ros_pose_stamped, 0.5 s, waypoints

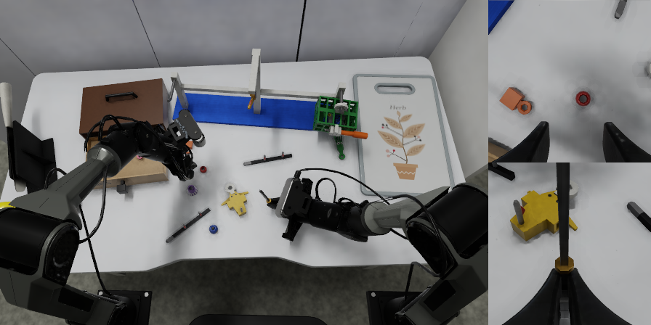R 242 -41 38, 34 73 -60, 93 -37 8, 4. L 341 166 92, 19 -30 -94, -86 -51 -1, 40. Camera 3 -5 844, 40 4 -92, 0 -100 -4
right_pose: {position: {x: 0.2423, y: -0.0406, z: 0.0383}, orientation: {x: -0.728, y: -0.517, z: -0.391, w: 0.222}}
right_gripper: {position: 0.0043}
left_pose: {position: {x: 0.3414, y: 0.1657, z: 0.0916}, orientation: {x: 0.854, y: -0.489, z: 0.159, w: 0.083}}
left_gripper: {position: 0.0402}

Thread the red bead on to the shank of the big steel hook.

right_pose: {position: {x: 0.2342, y: -0.0320, z: 0.0382}, orientation: {x: -0.727, y: -0.501, z: -0.389, w: 0.264}}
right_gripper: {position: 0.0000}
left_pose: {position: {x: 0.3372, y: 0.1579, z: 0.0701}, orientation: {x: 0.848, y: -0.499, z: 0.150, w: 0.090}}
left_gripper: {position: 0.0404}
